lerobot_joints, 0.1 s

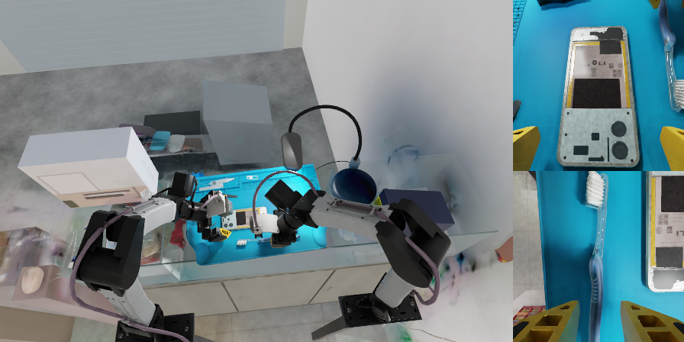R joints 43 97 57 -33 -15 -45, 225 -41 41, 3 38 -92, 100 0 3, 30. L joints -16 104 52 -18 45 65, 301 100 35, 4 -74 -67, -100 -2 -4, 92. Camera -88 20 909, 53 -3 -84, -10 -99 -2
{"right_j1.pos": 43.1, "right_j2.pos": 97.4, "right_j3.pos": 57.1, "right_j4.pos": -33.0, "right_j5.pos": -14.7, "right_j6.pos": -45.0, "right_grip.pos": 32, "left_j1.pos": -16.4, "left_j2.pos": 103.7, "left_j3.pos": 51.6, "left_j4.pos": -17.7, "left_j5.pos": 45.1, "left_j6.pos": 64.9, "left_grip.pos": 98}

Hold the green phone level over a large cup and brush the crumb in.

{"right_j1.pos": 42.6, "right_j2.pos": 96.6, "right_j3.pos": 56.6, "right_j4.pos": -35.9, "right_j5.pos": -15.6, "right_j6.pos": -45.3, "right_grip.pos": 32, "left_j1.pos": -15.5, "left_j2.pos": 104.5, "left_j3.pos": 51.8, "left_j4.pos": -21.4, "left_j5.pos": 46.6, "left_j6.pos": 65.7, "left_grip.pos": 99}
